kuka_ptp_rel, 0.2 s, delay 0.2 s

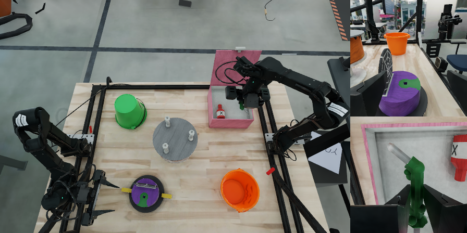R joints -51 85 66 -70 -3 -138, 194 -296 144, -1 7 -100, 6 100 6, 14. L joints -78 86 16 53 -72 -16, -220 246 157, -10 -99 -9, -99 10 0, 74. Camera -254 5 919, 44 1 -90, -1 -100 -2

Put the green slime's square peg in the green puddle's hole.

R: PTP_REL {A1 1.80, A2 -1.75, A3 -0.96, A4 1.13, A5 0.64, A6 2.64}
R: GRIP(0.0)
L: GRIP(74.6)
